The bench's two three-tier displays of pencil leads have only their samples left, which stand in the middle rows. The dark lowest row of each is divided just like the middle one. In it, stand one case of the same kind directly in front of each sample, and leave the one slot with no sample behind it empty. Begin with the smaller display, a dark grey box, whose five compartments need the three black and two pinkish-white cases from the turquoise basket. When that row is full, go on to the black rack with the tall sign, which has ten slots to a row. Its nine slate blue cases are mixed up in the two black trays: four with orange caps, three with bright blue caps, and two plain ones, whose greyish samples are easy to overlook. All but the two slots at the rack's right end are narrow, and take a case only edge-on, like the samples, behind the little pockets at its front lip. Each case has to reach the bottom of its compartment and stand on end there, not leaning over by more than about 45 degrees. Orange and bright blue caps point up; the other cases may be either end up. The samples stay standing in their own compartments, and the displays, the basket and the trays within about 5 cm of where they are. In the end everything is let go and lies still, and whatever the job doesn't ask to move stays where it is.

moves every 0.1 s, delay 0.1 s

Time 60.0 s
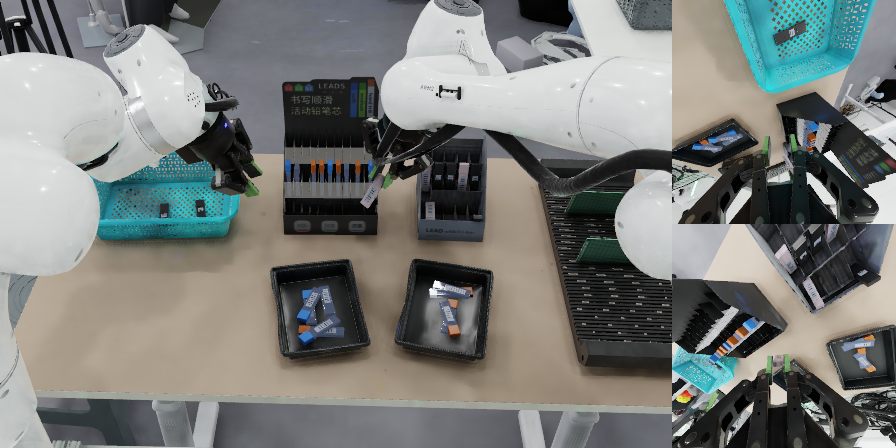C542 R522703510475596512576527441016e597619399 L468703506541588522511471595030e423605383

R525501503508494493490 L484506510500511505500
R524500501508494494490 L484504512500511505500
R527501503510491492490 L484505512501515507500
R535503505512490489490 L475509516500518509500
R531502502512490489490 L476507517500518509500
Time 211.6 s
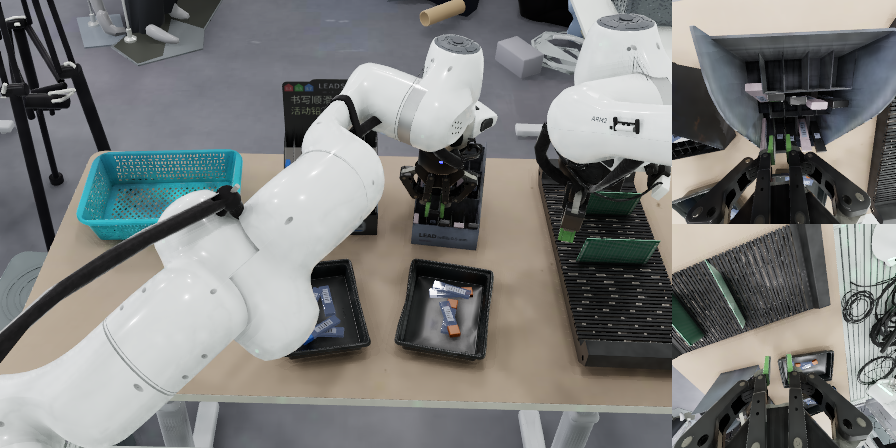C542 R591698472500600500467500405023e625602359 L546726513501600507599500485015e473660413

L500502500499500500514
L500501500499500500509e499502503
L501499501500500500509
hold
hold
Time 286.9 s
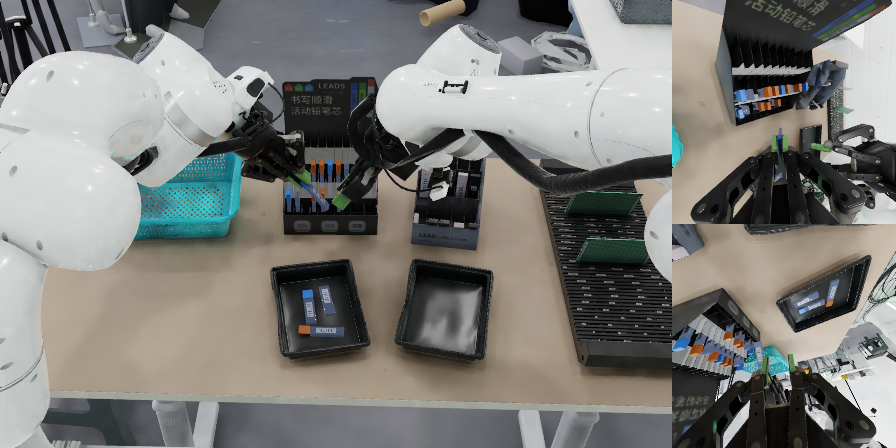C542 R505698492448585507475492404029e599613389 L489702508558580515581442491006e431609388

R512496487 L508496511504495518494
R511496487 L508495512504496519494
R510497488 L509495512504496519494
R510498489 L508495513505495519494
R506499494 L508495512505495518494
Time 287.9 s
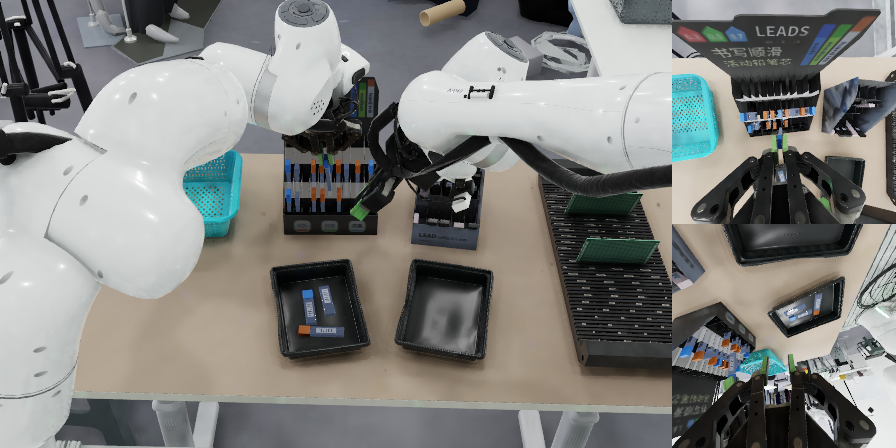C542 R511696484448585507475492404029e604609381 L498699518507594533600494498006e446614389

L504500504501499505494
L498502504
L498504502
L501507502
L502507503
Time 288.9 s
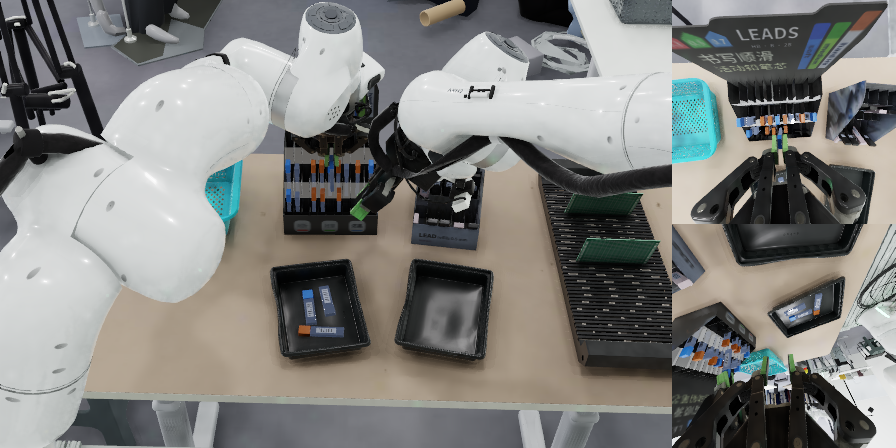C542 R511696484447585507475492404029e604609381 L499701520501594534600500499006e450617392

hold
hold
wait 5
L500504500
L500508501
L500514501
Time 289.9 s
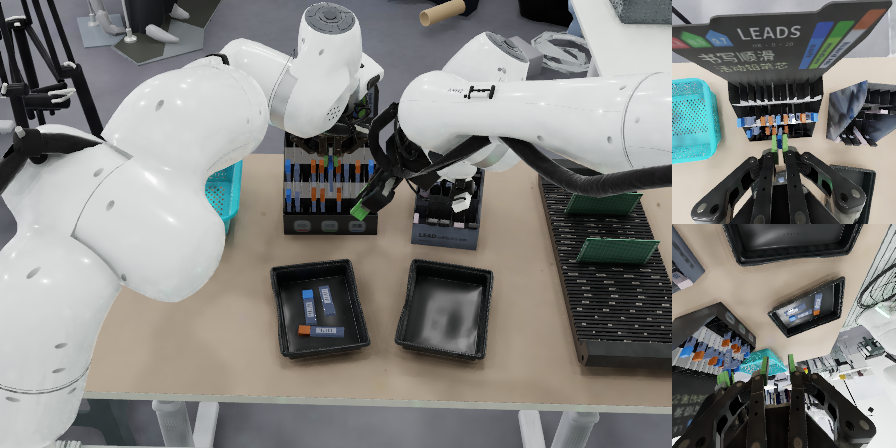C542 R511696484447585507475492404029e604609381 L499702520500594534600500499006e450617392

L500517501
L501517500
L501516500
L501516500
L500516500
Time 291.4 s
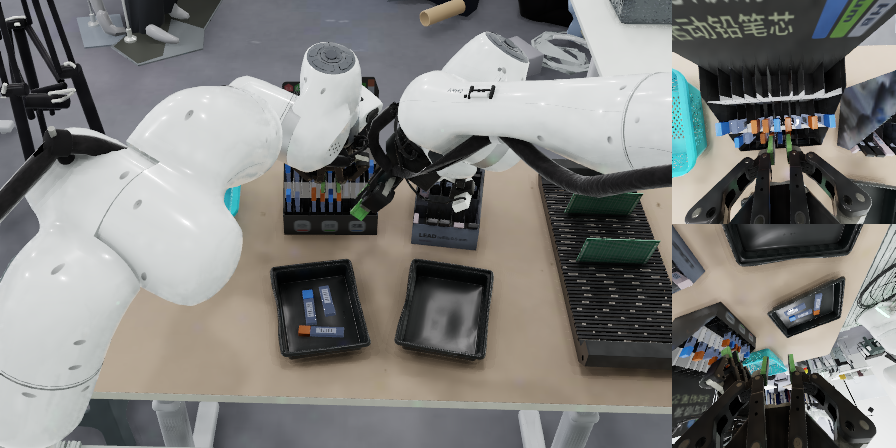C542 R511696484447585507475492404029e604609381 L499716520500594534600500499017e452620394

R496507492500499496500 L499472491499501495500
R493514484500498492500 L499472491497502489500
R488520476500498490500 L498477492496503485500
R487521476500498491500 L499478493495504484500
R492516484500498494500 L501486494497503489500
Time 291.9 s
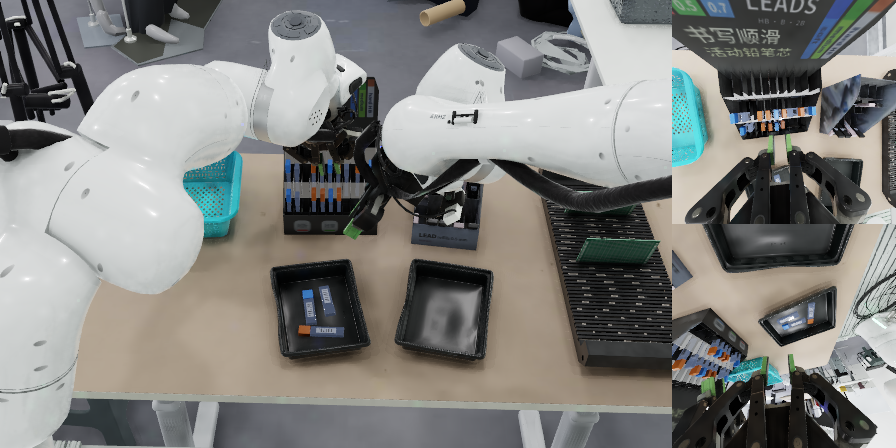C542 R508702477456590505477494403029e602609381 L499703517516594530599484497017e444614391

R492516484500498493500 L494490490496503488510
R492518481499498491500 L489491486496504485510
R488521476499498489500 L481492484495505481507
R488518480500498490500 L479497484495505482500
R493515484500498490500 L485503484495505482500
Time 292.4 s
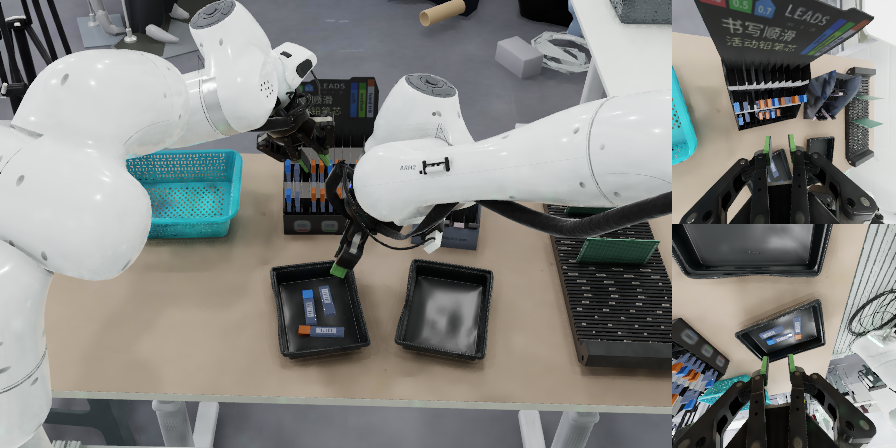C542 R503712466469595502481496402029e599610381 L493697511542588521591459493027e433609388

R492515484500498490500 L486502487496504482500
R492514486500498490500 L486500487496504482500
R493513489500498491500 L489499489496504483500
R497507495500499494500 L494500493497503489500
R497506497500499494500 L495500496498503491500
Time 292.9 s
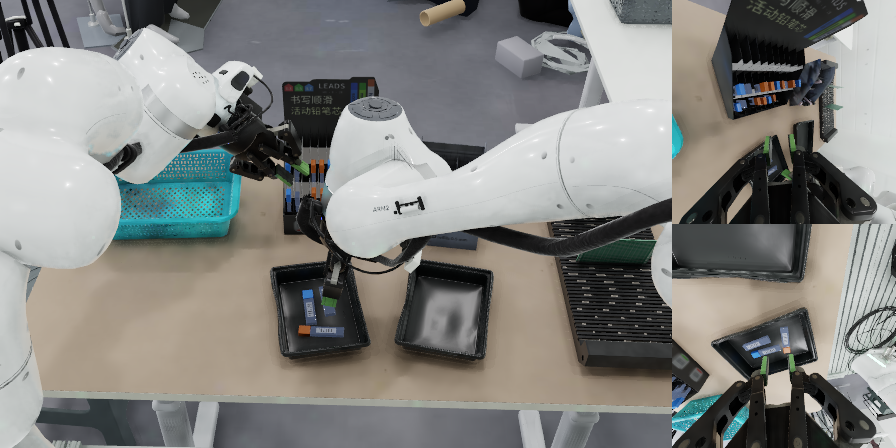C542 R500719458485599501485499401029e593612382 L486698505567573511574433491027e426607387

R498506496499499494500 L496500495497503490500
R496507495499499494500 L493501496497502489500
R497505498500499496500 L494500497498502493500
R499504499501499495500 L498499497499502493500
R498504497500499495500 L497499497498502492500
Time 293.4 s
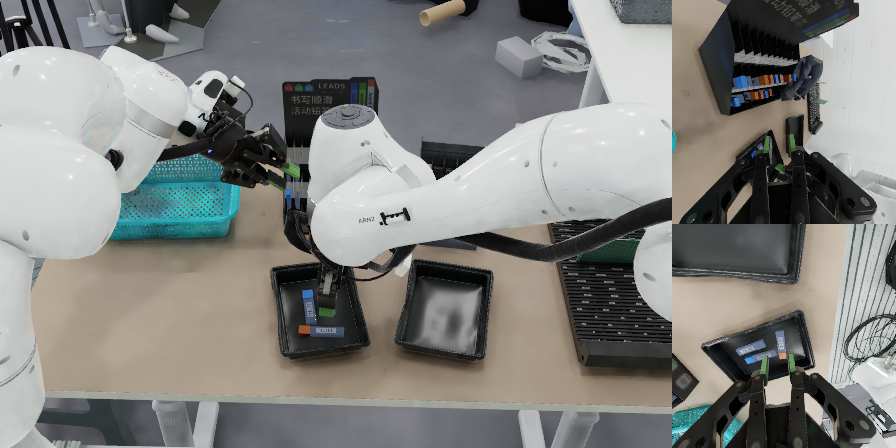C542 R499722455493600500488499401029e590614384 L484698503578563506563423492027e425608389

R497505496500499494500 L493501497498502490500
R497505498500499495500 L496500497498502491500
R498503500500500497500 L499499499499501495500
hold
R501499502 L501498500
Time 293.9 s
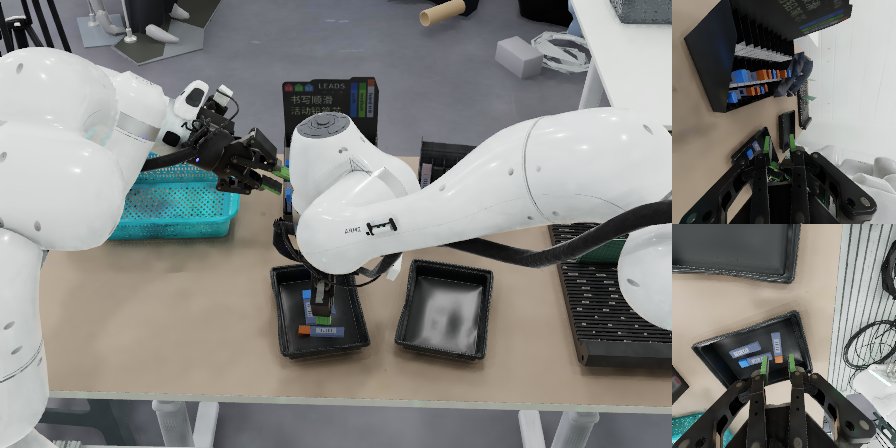C542 R498724454500600499489499401029e587616385 L482698501585553502553415493027e425609392

hold
hold
hold
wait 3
R500510500501499500500
R500519500501498500500
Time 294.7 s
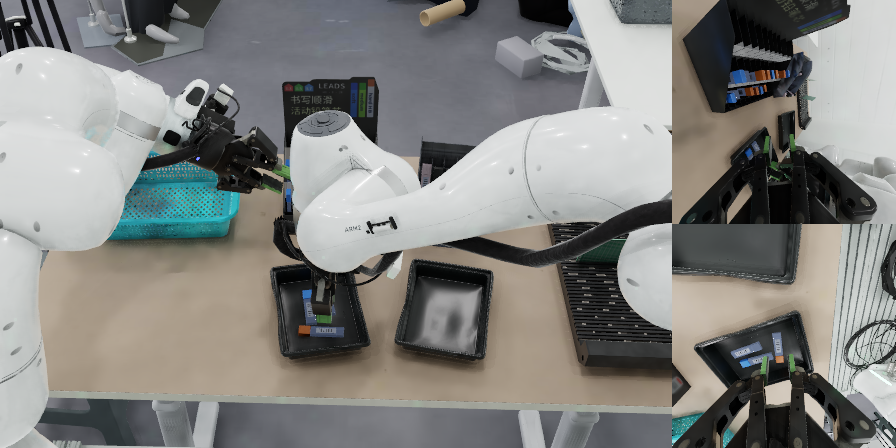C542 R498724454500600499489499401029e587616385 L482698501585553502553415493027e425609392

R499525500500497500500
R499523501
R500516501
R500513501
R501508501
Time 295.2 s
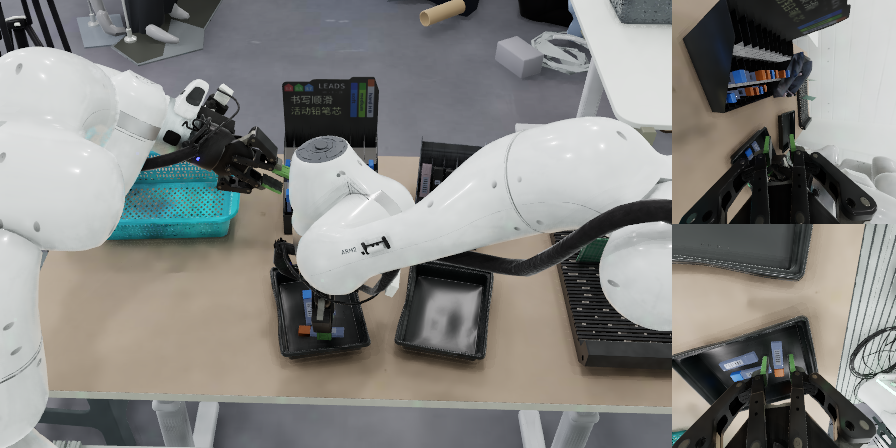C542 R498733454501600499492499400029e584618387 L482698501585553502553415493027e425609392

R500505501
R500503501
R500503501
R500502501501499500471
R500501500501499500471e496499495
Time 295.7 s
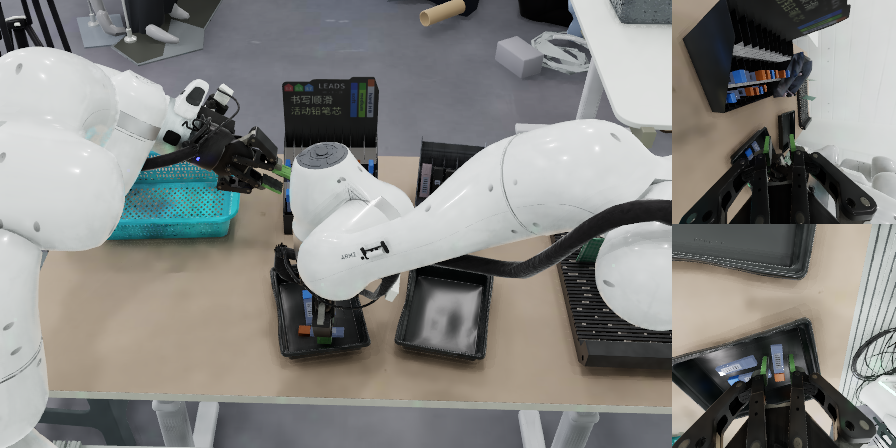C542 R498736454500600499492499400028e584619388 L482698501585553502553415493027e425609392

R501500500500499500474e496499494
R500500499500500501483
R501500500500500501485
R501500500500500500485
R500490500500500500485
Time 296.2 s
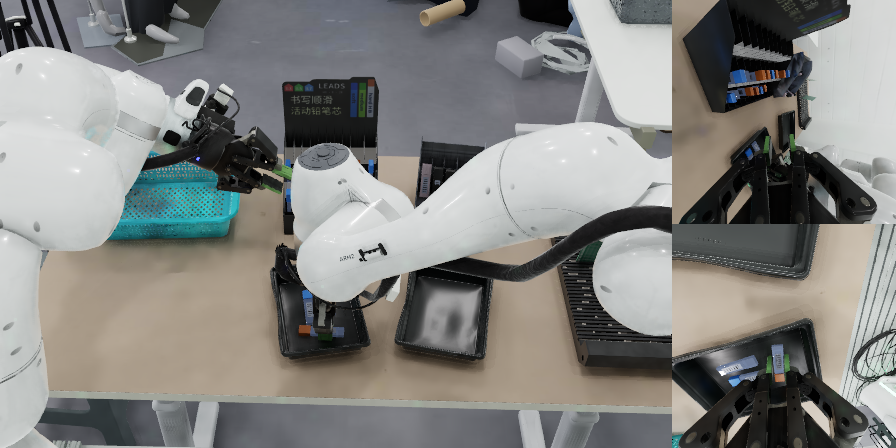C542 R498736454500600500492500400015e583619386 L482698501585553502553415493027e425609392

R500480502500500501490
R499464510500502505490
R500457516500503508490
R500467526500502508490
R499481529499502507490
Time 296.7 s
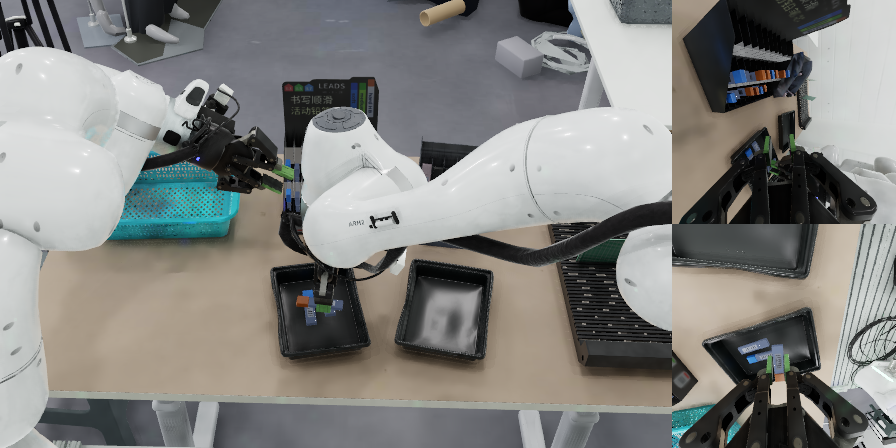C542 R498722459493600501490500401015e588616385 L482698501585553502553415493027e425609392

R496493525499502505490
R496492528500502506490
R497489529500502507490
R498492522500501506490
R498495521500501506490
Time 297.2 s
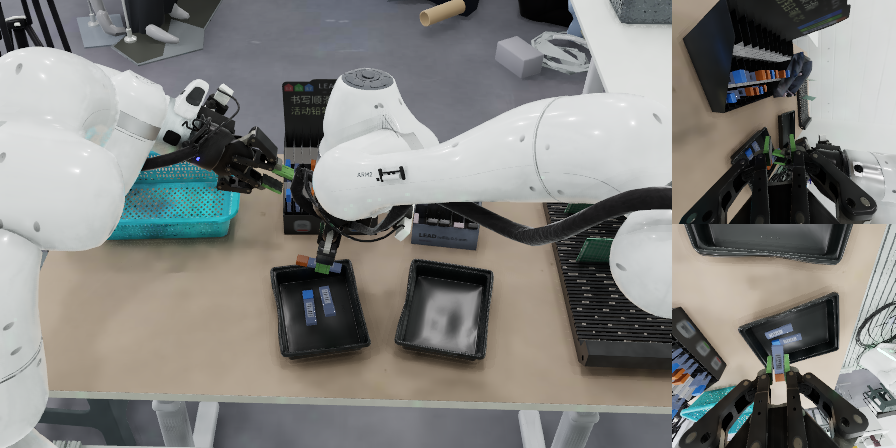C542 R497716473482598501486498401015e589617389 L482698501585553502553415493027e425609392

R495493521500502507490
R497490530500503509490
R499492529500503509490
R495492523501503509490
R495493520501503509490
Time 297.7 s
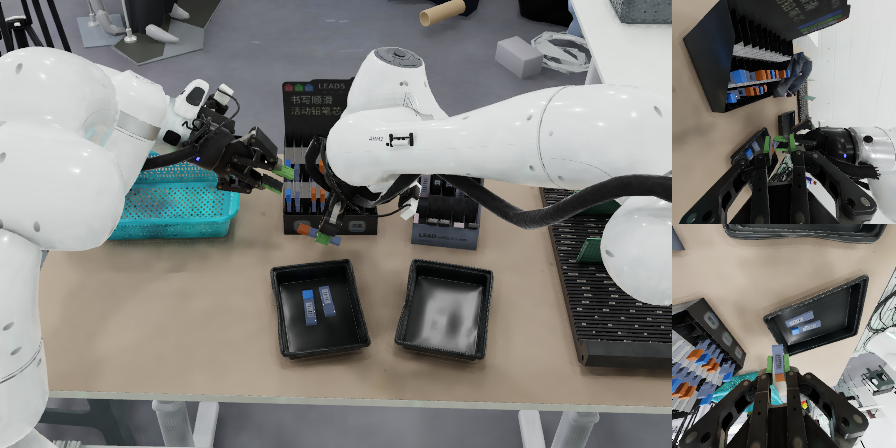C542 R497712486469595503481497402015e590619394 L482698501585553502553415493027e425609392

R497493520500502509490
R498495518500502508490
R498497511500501505490
R497497508501501505490
R496496508500502505490
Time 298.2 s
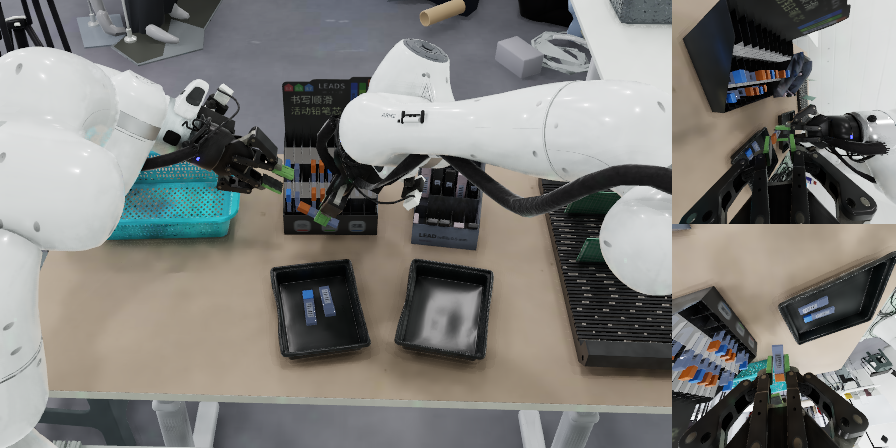C542 R496709494458591504478495403015e591621397 L482698501585553502553415493027e425609392

R499497510500502505490
R499499507500501504490
R497498506501501504490
R498498506501501505490
R499498507501502506490
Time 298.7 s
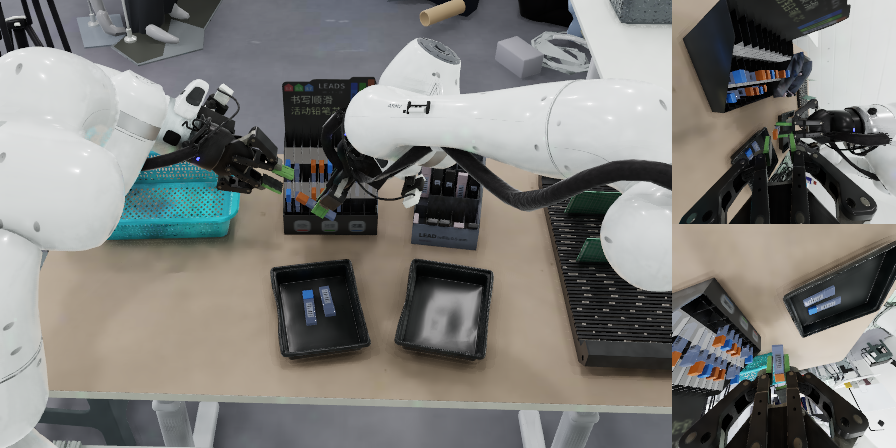C542 R495708497451587506475493403015e592621398 L482698501585553502553415493027e425609392

R500498506500501504490
R499499502
R498499500
hold
hold
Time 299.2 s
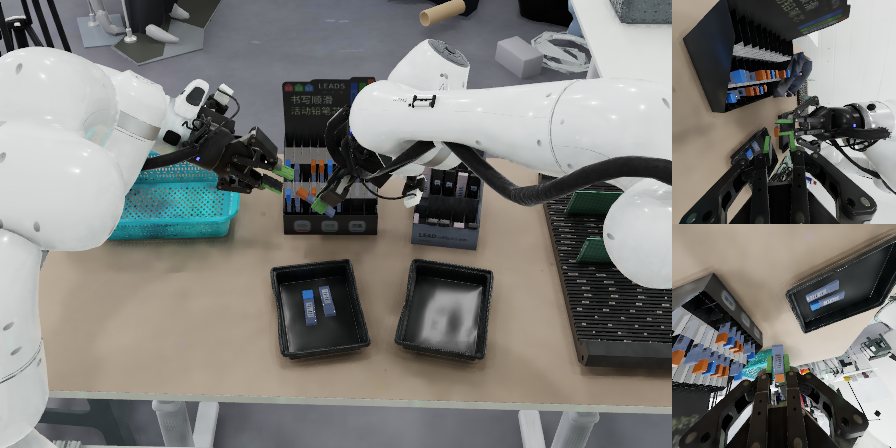C542 R495707499448585507475492404015e593621399 L482698501585553502553415493027e425609392

hold
hold
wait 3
L504505501
L509510501
L512513502
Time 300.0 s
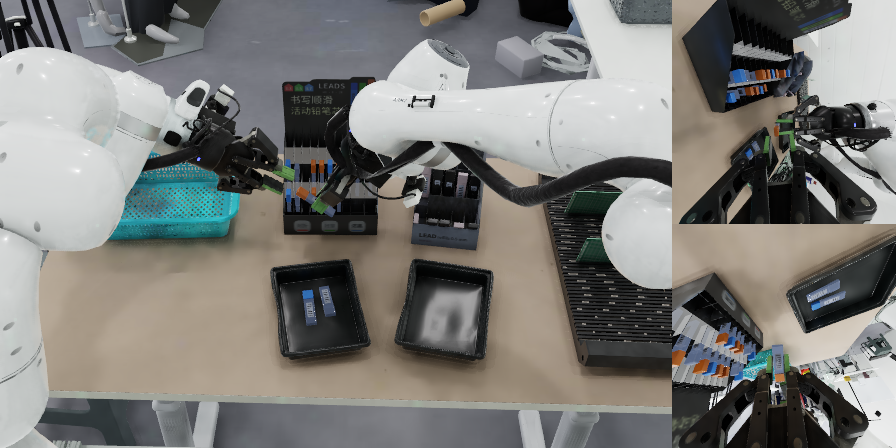C542 R495707499448585507475492404015e593621399 L483699501585553502553415493027e425609392

L512511503
L510507502
L510506502
L507504502500500499473
L503502502500500499473
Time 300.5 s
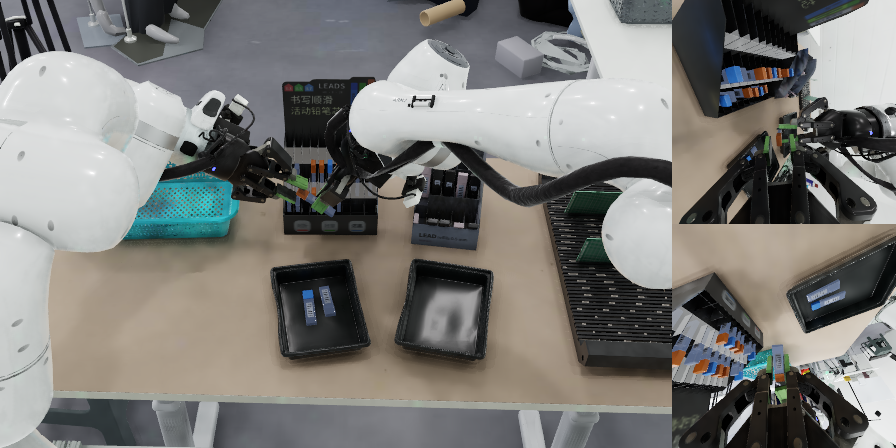C542 R495707499448585507475492404015e593621399 L488703501585553502553415493025e428610394

L500500502500500500477
L501500501500500500487
L502500501500500500494
L502500501500500500494
R500500500500500500515 L501500501500500500494
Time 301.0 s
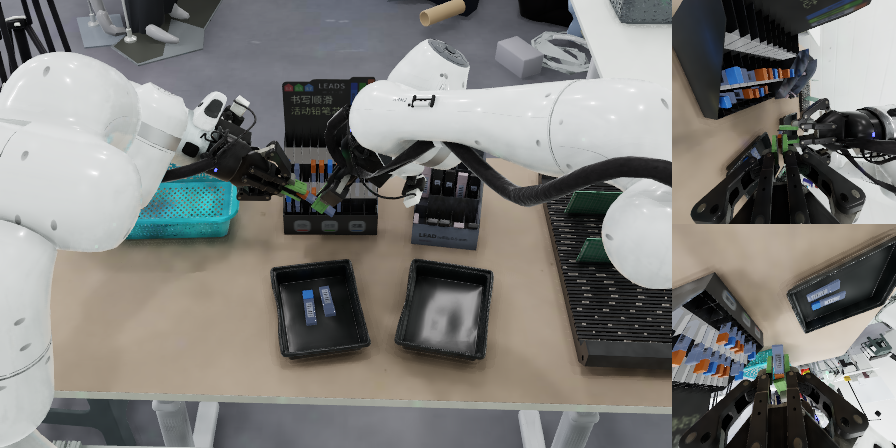C542 R495707499448585507475492404015e593621399 L488704501585553502553415493006e428611395

R500500499500500500515
R500499499500500500515
R502497500500500500508 L499500500
R509488500 L494501504502498507494
R514480498 L491501508504497515494
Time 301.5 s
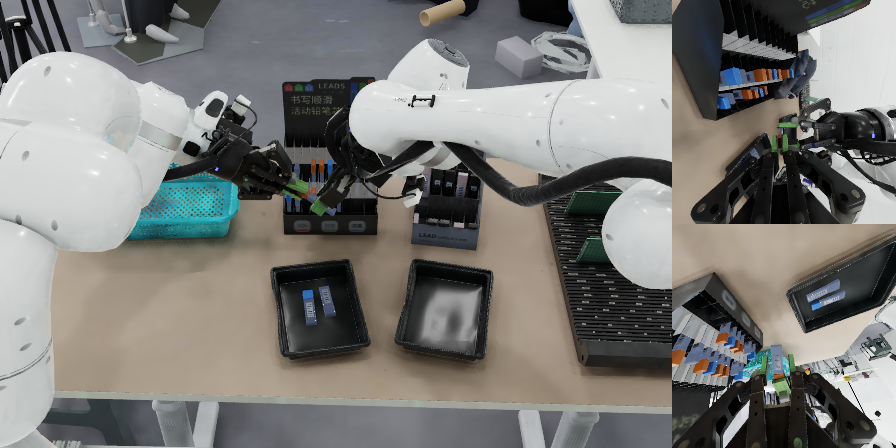C542 R495707499448585507475492404030e593620398 L488704502584554502554416493006e429611394

R523479491500500500495 L503497510505496519494
R527484485500500500495 L515495510505496518494
R529492482 L520497512505496518494
R527494483 L519496512505495518494
R524496485 L517495512504495519494
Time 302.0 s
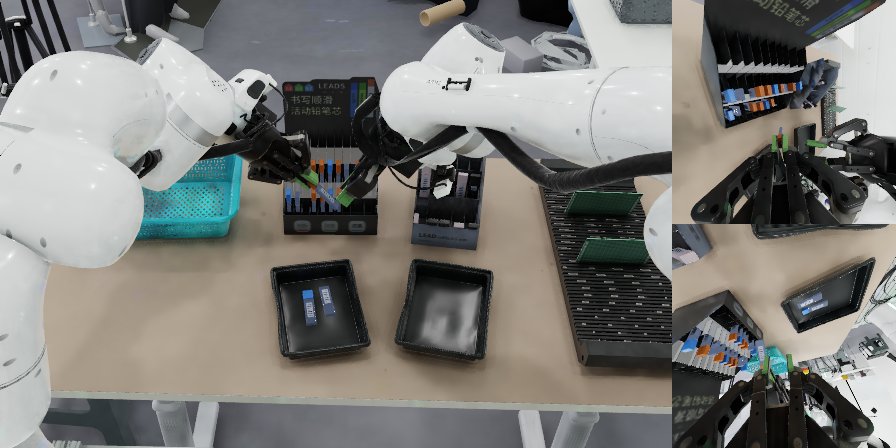C542 R507698494448585507475492404025e600614390 L493702508563576513577437491006e431609390

R523496486 L518496512504496519494
R521495487 L518496512505496519494
R520496487 L516495513505495518494
R517497488 L515495512505495518494
R516497489 L516495512505495519494
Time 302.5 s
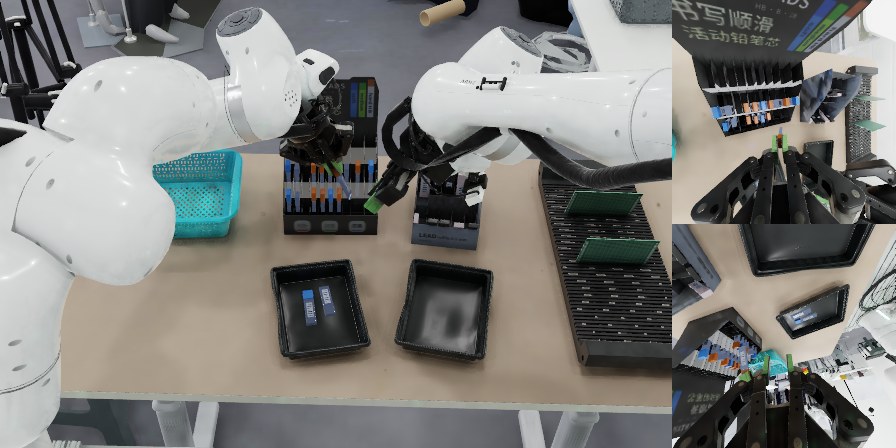C542 R517696487448585507475492404025e606608382 L503700513535590524594466493006e440612390

R515497490 L514495511505495519494
R514497491 L512495509504496517494
R509498494 L505496507502497511494
R507499496 L503499507502498508494
R506499496 L504501505502498508494
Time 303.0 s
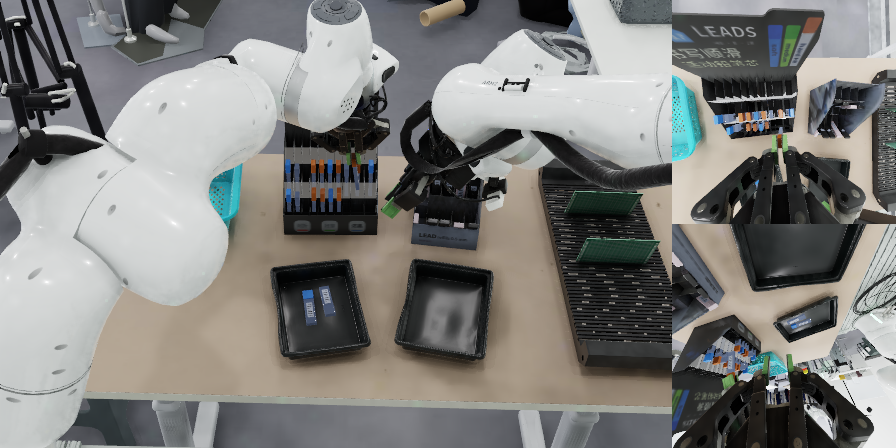C542 R523695483448585507475492404025e609606377 L509699518509594532600492498006e451617392

R507499495 L506501504502498508494
R505498496 L504500503502499505494e506505504
R503499498 L500501504
L499504503
L502506502
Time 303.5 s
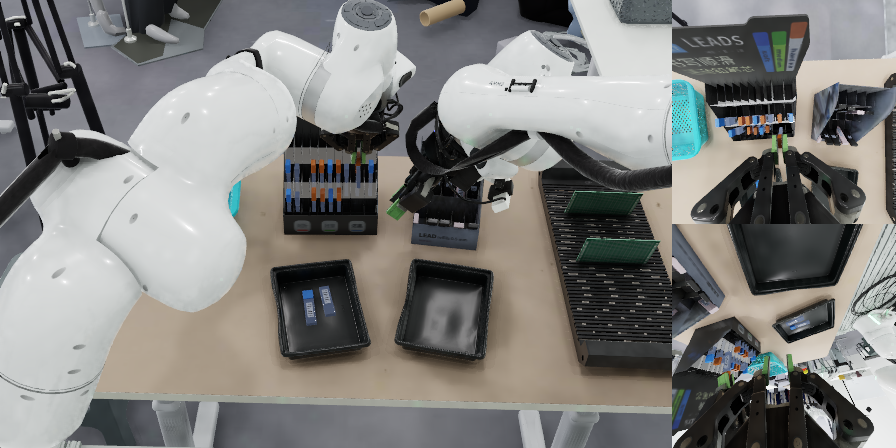C542 R525695482448585507475492404025e610605375 L511700520500594534600500499006e455620393

L503505501
L501502501
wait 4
L500505501
L499511501
L499518501
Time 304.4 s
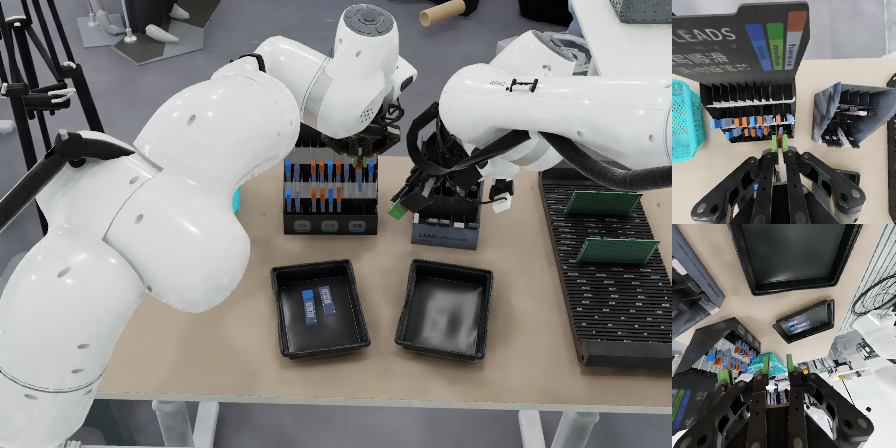C542 R526695482448585507475492404025e610605375 L512703520500594534600500499006e456621394

L500520500
L500520500
L500520500
L500520501
L500520500
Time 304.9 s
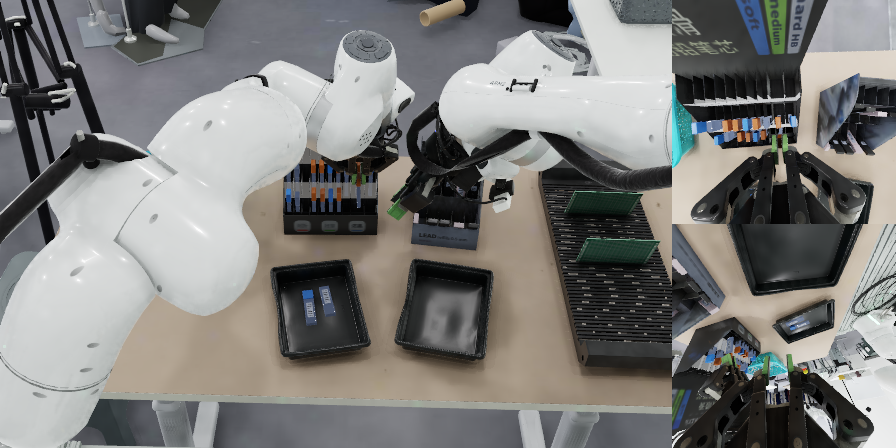C542 R525695482448585507475492404025e610605375 L512713520500594534600500499006e458623395

L500516500
L500513500
L500508500
L500505500
L500502500500500500514
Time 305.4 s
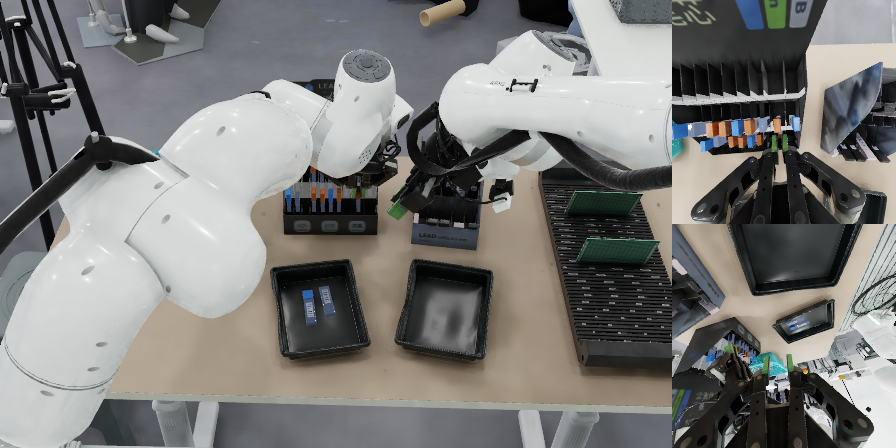C542 R525695482448585507475492404025e610605375 L512720520500594534600500499006e459625396

L500501500500500500511
L500501500500500500510
hold
L500490497
L500480495
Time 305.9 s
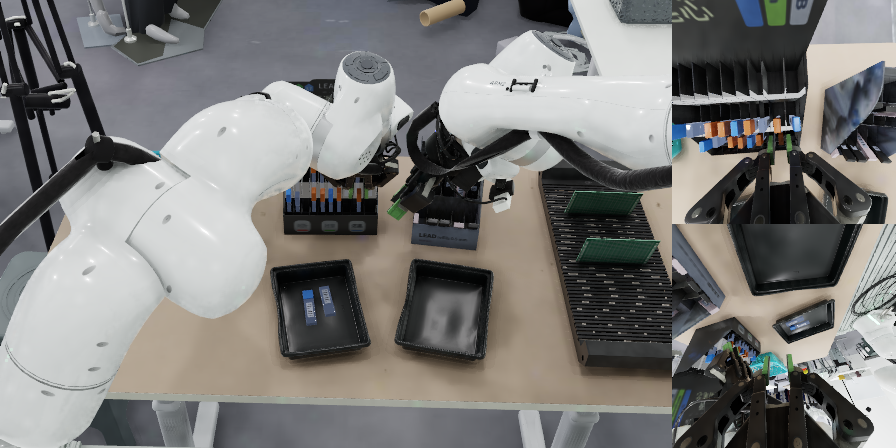C542 R525695482448585507475492404025e610606375 L512720520500594534600500499017e459625396

R492506497502493497500 L500468491498501496500
R485511493503487494500 L499465490497501493500
R486510496502490495500 L498477493498502494500
R485512496502491495500 L490482491498502493510
R482515492503488494500 L485481489497502490510
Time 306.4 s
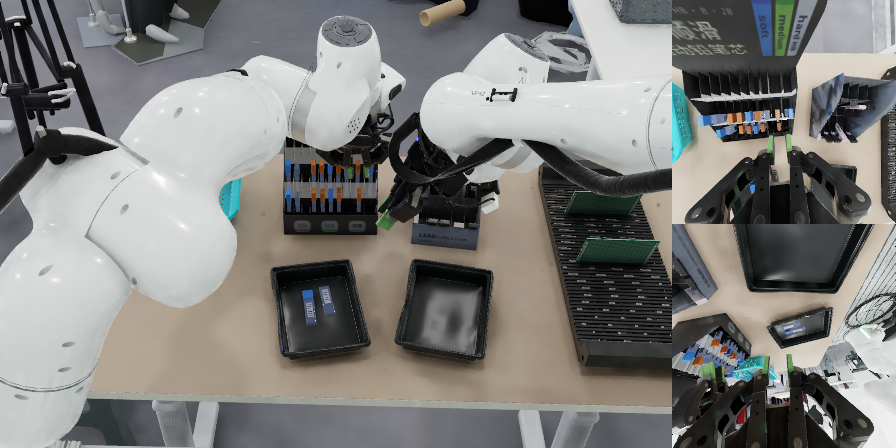C542 R521698479452588503488497401025e607607378 L511706517509594532600491498019e451618392

R478515491502490494500 L482478490497503490507
R478516494503489494500 L476485489497503491500
R481517493503487493500 L476497488497503490500
R482513493502490495500 L478499491498502491500
R481513495503489494500 L475495491498503490500
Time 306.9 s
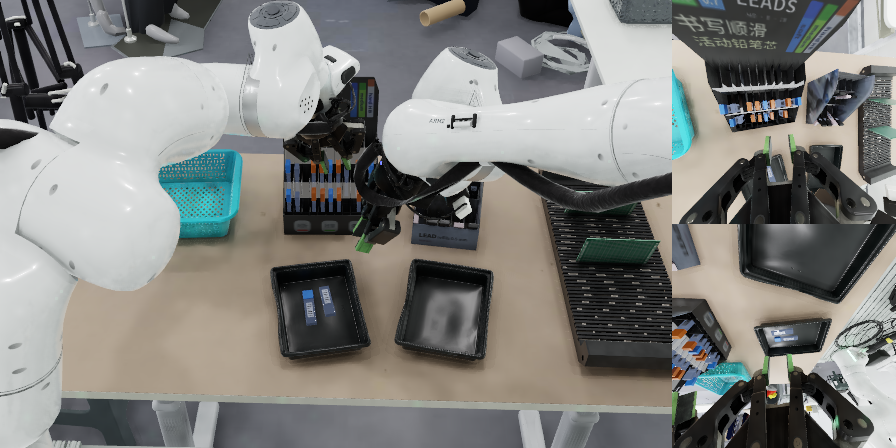C542 R510706474461592497510501401025e602610383 L500699512526593527596474495028e439611388

R483514494504486493500 L478495489497504488500
R475517490503484491500 L470496489496504485500
R476518493504483491500 L470494489496504485500
R484514496504483491500 L479494490496504486500
R484512494504484492500 L480497492496504486500
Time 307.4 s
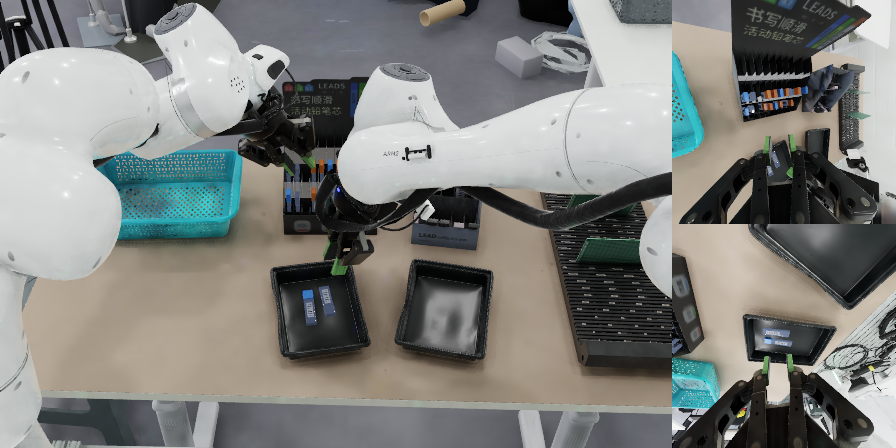C542 R500714469475597495538505407025e594615388 L487695507548585519588452492028e427606384

R485513494504484492500 L480496492496504486500
R486513496504483491500 L481495492496503486500
R488513498504483491500 L483496493496503486500
R489510499504485492500 L486497494497504487500
R494506500503491495500 L491499496498503491500
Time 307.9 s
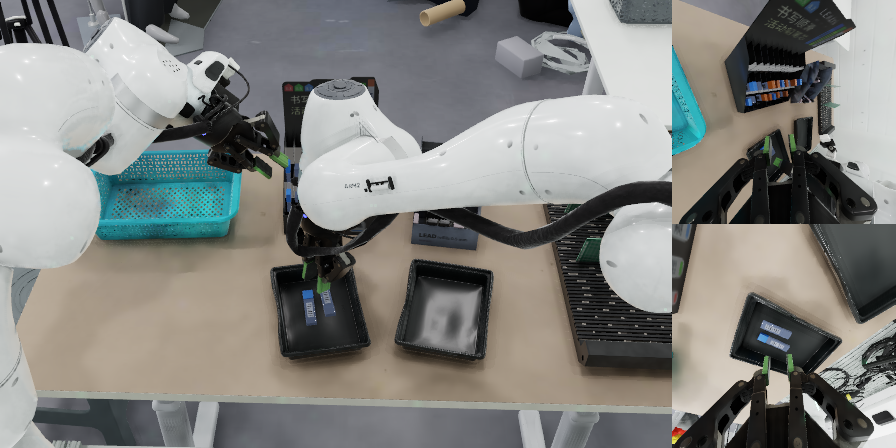C542 R494721466491600496565503424025e587620392 L477693504569572511573432492028e422606384

R495505500502492495500 L494499498498502493500
R497505500502491495500 L495498498498502493500
R494506499502491495500 L491498497498502492500
R495505500502493497500 L493498498499501494500
R498502501501482498500 L497499498498502493500
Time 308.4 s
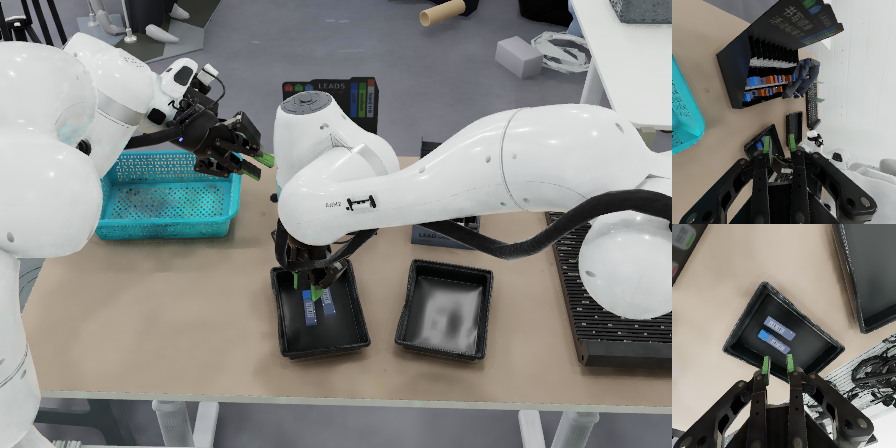C542 R491723465499600499576500435025e583623394 L473692502578562506562422492028e421607387

R499501502501469499500 L496500498498502492500
R500500502500465500500 L492500498497503491500
R501500502500479500500 L495498499499502494500
R500501501500470500500
R499501500501451500500
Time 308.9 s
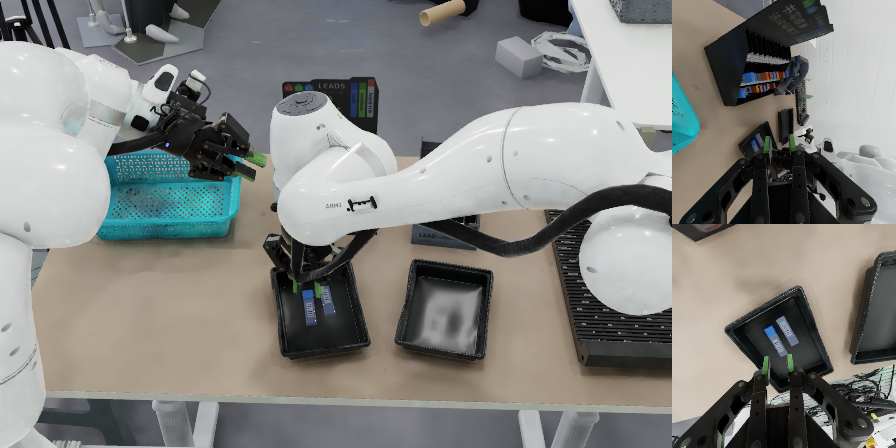C542 R491723465500600499598500479025e583624395 L471691502585552502552415492028e422608390

R499501501500468500500
R501501503500493500500
R499502501
R498501500
hold
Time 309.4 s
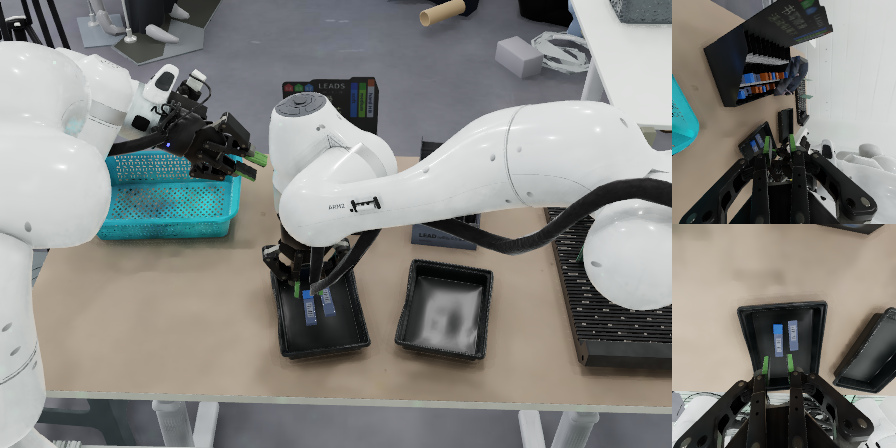C542 R491724465500600499599500514025e584624396 L471691502585552502552415492028e422608391

hold
hold
hold
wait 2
R500509501
R499517501500501500500
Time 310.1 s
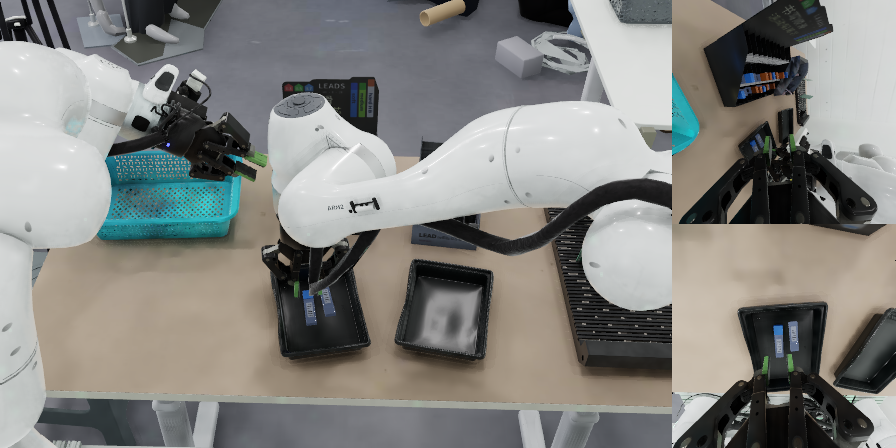C542 R491724465500600500599500514025e583625397 L471691502585552502552415492028e422608390

R499523501500502500500
R499522501
R500515500
R500512500
R500508500
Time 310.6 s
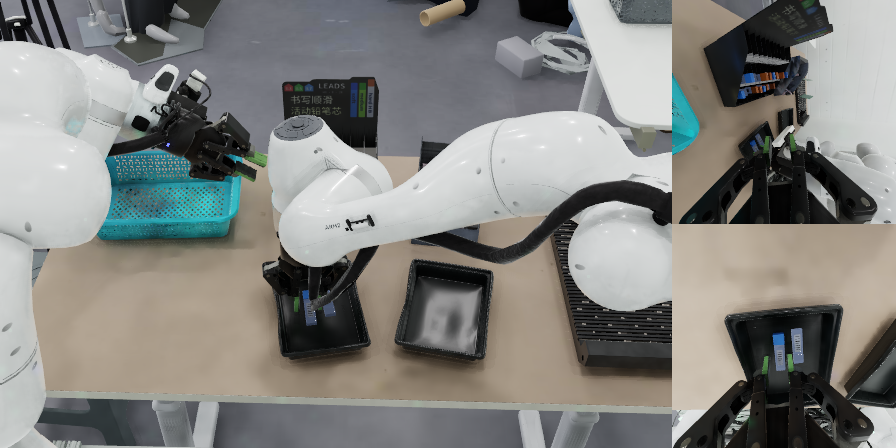C542 R491734465501600499599499512025e582628399 L471692502585552502552415492027e422608390

R500505500
R500503500
R500502500
R500502500501501501475
R500501500501501501475
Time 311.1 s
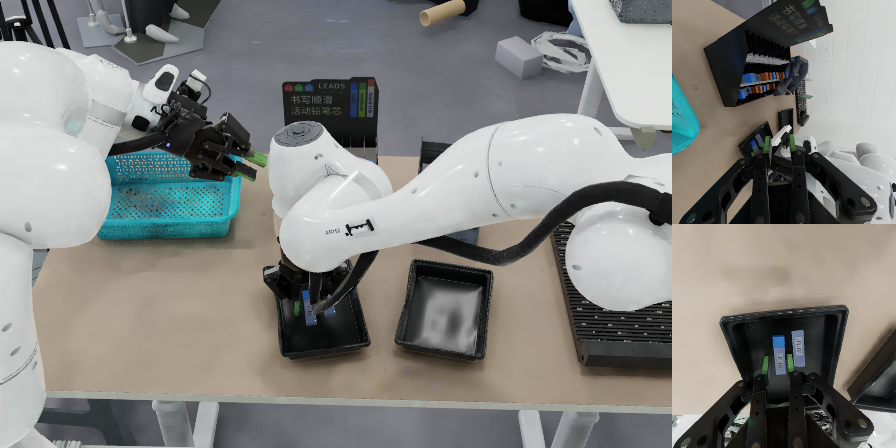C542 R491736465501600499599500512023e581628399 L471692502585552502552415492027e422608390

R500500500500500500478
R501499500500500500485
R500499500500500500485
R500500500500500500485
R501490500500498500490
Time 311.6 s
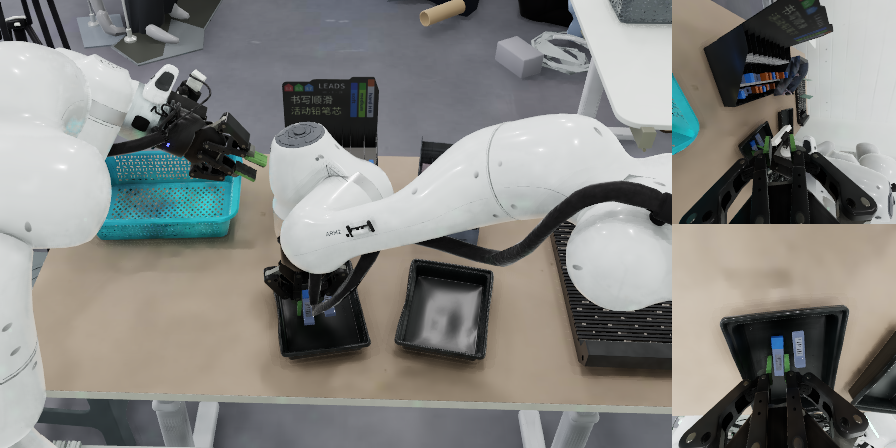C542 R491736466500600500599500511015e582628399 L471691502585552502552415492027e422608390

R501481501501497501490
R501472503503491504490
R501472504504486506490
R503475509505484507490
R503477514506483507490
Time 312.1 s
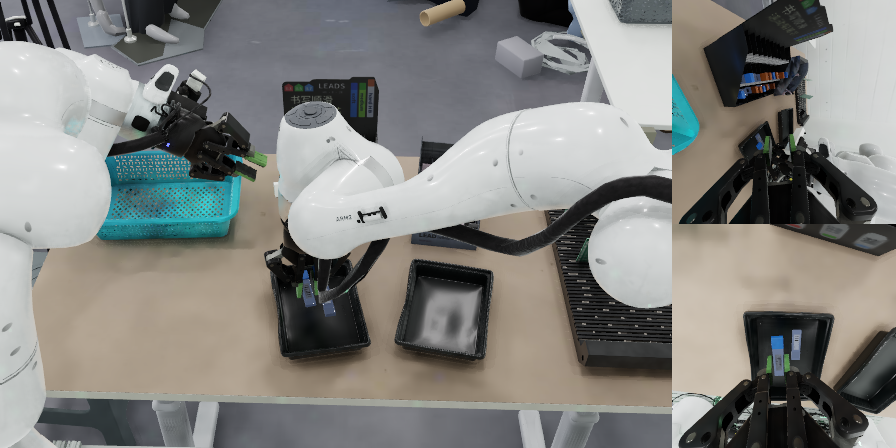C542 R491725468494600505596504527015e586623396 L471691502585552502552415492027e422608390

R503482519506483507490
R504486522505484507490
R504489525505484507490
R503489525505483507490
R503489523505483507490
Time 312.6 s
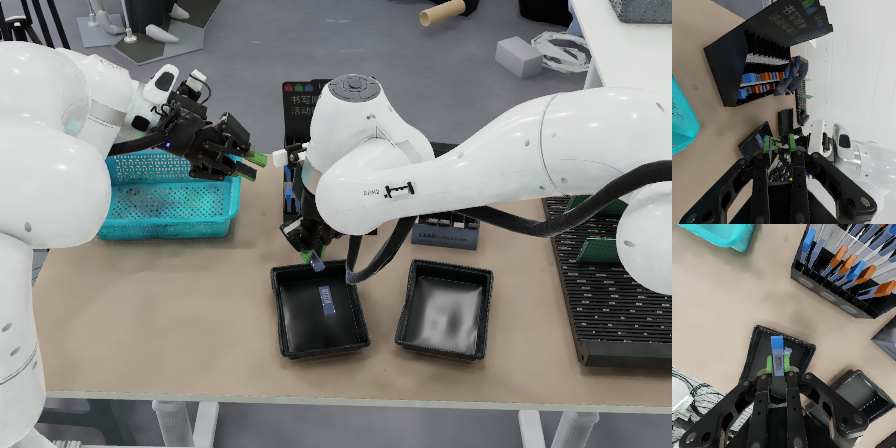C542 R492717478481598511584510553015e592620396 L471691502585552502552415492027e422608390

R503489522505483507490
R503491522505483508490 L506504500
R502492520505483508490 L512508499
R501493517505483507490 L516510500
R501493514505485506490 L514510502
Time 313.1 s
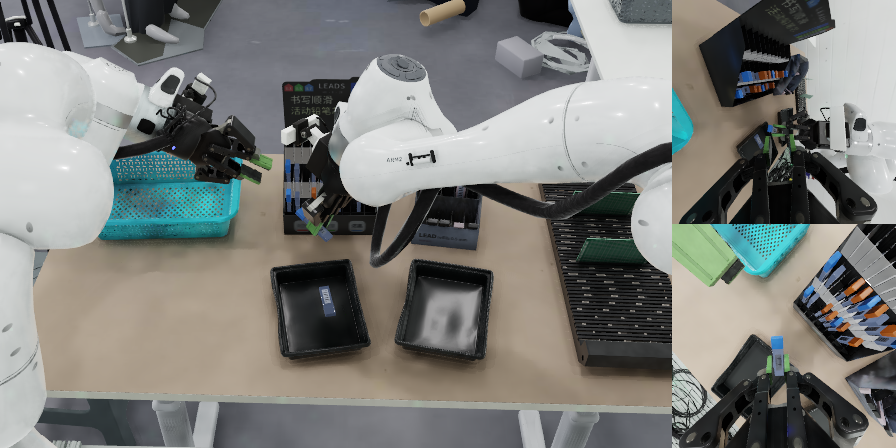C542 R494711491464593513560512579015e598620400 L474693501585552501552415492027e423608391

R499495508502490505490 L508505502
R499496508502491505490 L507505502
R499496507503490504490 L507504501
R500495508503491504490 L508506501
R500497506502494503490 L506504501
